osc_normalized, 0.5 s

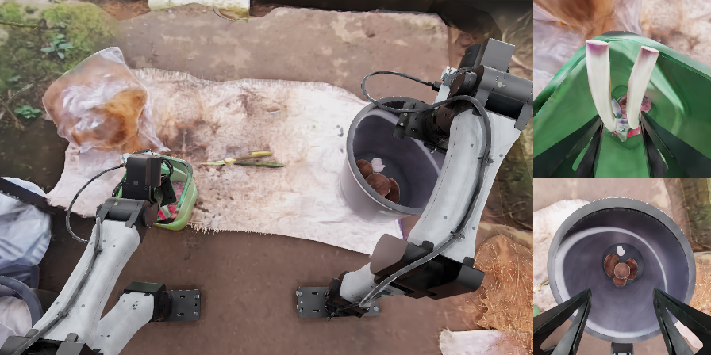R 313 -358 289, 25 -12 -96, -41 -91 1, 81. L 278 231 110, 51 20 -84, 31 -95 -4, 49. Camera 22 -28 850, 35 -3 -94, -2 -100 2

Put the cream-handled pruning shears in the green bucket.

[0.000, 0.000, 0.000, 0.000, 0.000, 0.000, -0.67, 0.006, -0.002, 0.006, -0.001, -0.003, -0.006, -0.26]
